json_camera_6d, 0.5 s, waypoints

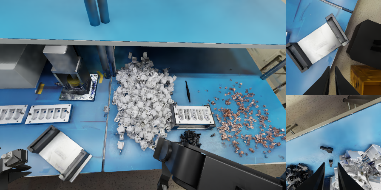R 86 206 487, -3 30 95, -93 -35 8, 22. L -306 199 343, 24 37 90, 41 80 -44, 9. Camera 553, 8 -50 -86
{"right": {"position": [0.086, 0.206, 0.487], "rotation": [-0.358, 0.886, -0.294, -0.933, -0.351, 0.079], "gripper": 0.022}, "left": {"position": [-0.306, 0.199, 0.343], "rotation": [0.882, -0.469, -0.041, 0.406, 0.802, -0.438], "gripper": 0.009}}

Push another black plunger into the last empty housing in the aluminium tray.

{"right": {"position": [0.086, 0.211, 0.499], "rotation": [-0.356, 0.885, -0.300, -0.934, -0.342, 0.100], "gripper": 0.021}, "left": {"position": [-0.306, 0.199, 0.343], "rotation": [0.882, -0.470, -0.039, 0.407, 0.802, -0.437], "gripper": 0.009}}
